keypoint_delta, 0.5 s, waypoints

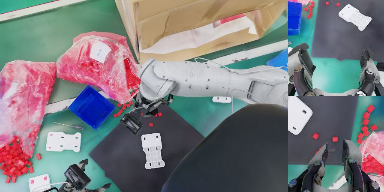R -7 961 224, -20 96 -20, -77 -2 64, 27. L -149 906 9, 59 49 64, 74 -3 -67, 91. Camera 1024, 0 96 28, 100 0 0

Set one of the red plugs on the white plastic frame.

R497521502503501503509503496 L471499493510492489513485505
